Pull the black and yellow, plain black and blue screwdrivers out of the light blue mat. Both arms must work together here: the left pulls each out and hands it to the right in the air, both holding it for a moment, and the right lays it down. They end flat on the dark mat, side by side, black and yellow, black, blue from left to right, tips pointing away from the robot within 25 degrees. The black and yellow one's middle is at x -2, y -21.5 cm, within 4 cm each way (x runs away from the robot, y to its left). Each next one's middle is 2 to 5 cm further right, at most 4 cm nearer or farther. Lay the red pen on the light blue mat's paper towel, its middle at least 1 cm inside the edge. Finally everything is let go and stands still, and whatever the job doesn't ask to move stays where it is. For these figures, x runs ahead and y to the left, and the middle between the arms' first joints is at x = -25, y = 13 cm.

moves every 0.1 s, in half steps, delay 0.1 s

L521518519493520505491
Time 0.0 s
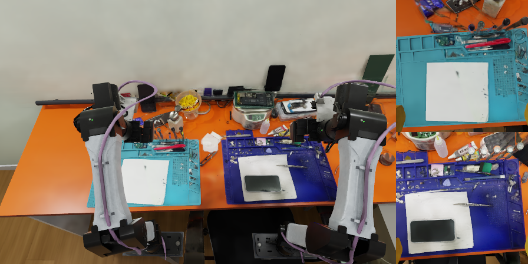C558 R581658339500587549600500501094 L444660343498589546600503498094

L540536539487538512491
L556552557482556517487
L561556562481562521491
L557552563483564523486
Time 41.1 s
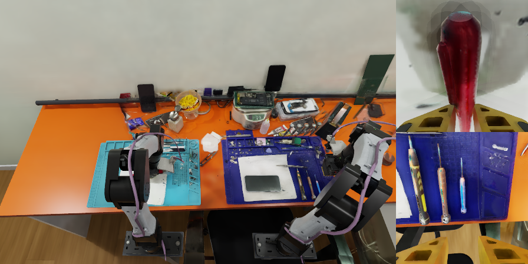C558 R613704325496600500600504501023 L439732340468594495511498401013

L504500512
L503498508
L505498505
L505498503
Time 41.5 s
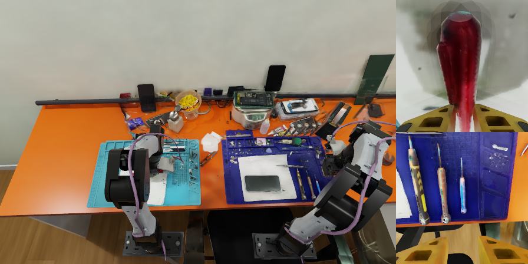C558 R613704325496600500600504501023 L439732341468595496510500401013

L505498503
L502498502
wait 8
L500498502500500500519
L500498502500500500519
L500498502500500500516
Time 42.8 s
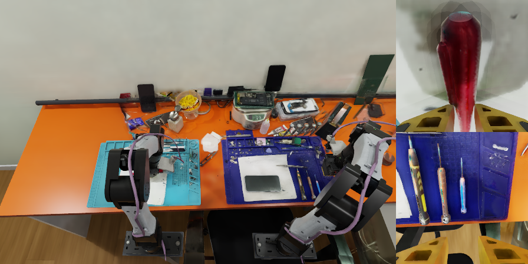C558 R613704325496600500600504501023 L439732341468595497510500400031

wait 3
L504484501
L510470503
L523430505
L537396505
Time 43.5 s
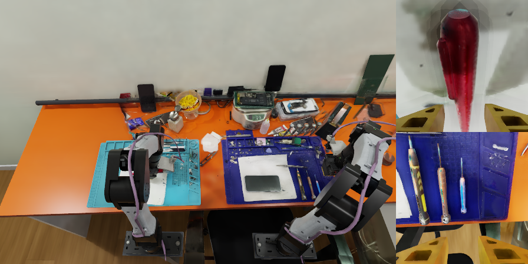C558 R613704325496600500600504501023 L440729342468595497509500400031

L544376500
L545372488496496501500
L527418476490494501500
L512462468486494502500
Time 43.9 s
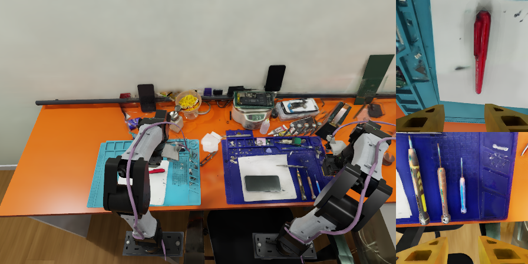C558 R613704325496600500600504501023 L447709347468595504507506400031

L502494467486494502500
L501500478490494501500
L502500488494496501500
L501500494
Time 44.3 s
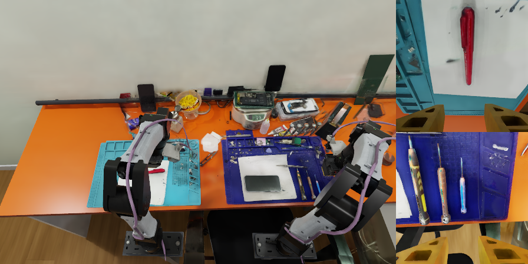C558 R613704325496600500600504501023 L447708343467594498509501400031

L502500498
L502500500
hold
L503502504
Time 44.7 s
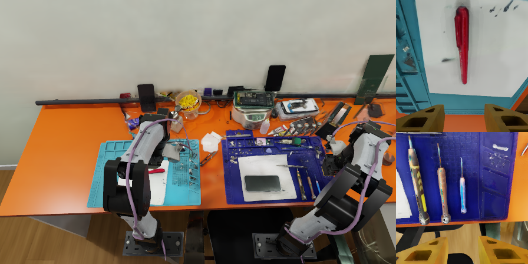C558 R613704325496600500600504501023 L447708342467594497510500400031

L501502504
L500504502
L500504500
hold
